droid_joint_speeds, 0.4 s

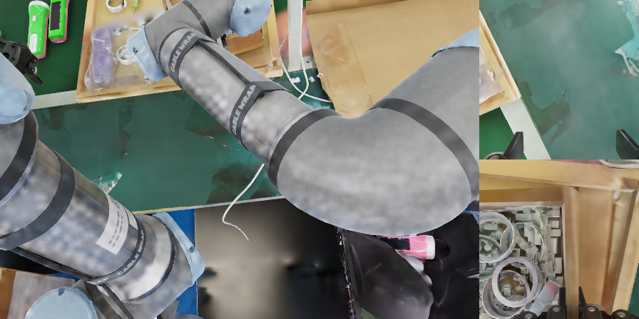R joints -36 -144 -53 -65 86 115, 626 298 62, 14 7 -99, -87 -47 -16, 12. L joints -33 -97 -116 -58 90 151, 372 635 122, 0 0 -100, -100 6 0, 87. Camera 87 2 763, 35 23 -91, 27 -95 -13

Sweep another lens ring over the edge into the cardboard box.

[0.00, -0.01, -0.01, 0.02, 0.00, 0.00, 1.00, 0.00, 0.00, 0.00, 0.00, 0.00, 0.00, 0.00]
